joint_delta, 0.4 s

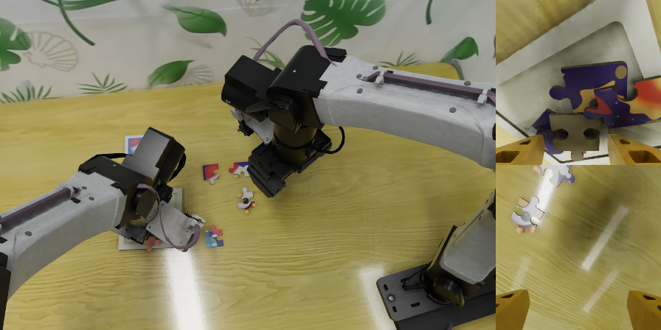R joints 40 98 73 -66 0 15, 231 -114 105, -1 0 -100, 43 -90 0, 66. L joints -42 100 53 -37 -12 91, 254 135 21, 23 9 -97, -73 67 -11, 42. Camera -14 23 753, 38 -11 -92, -28 -96 0

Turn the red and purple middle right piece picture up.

R500500500500500500501 L499500499500500495491
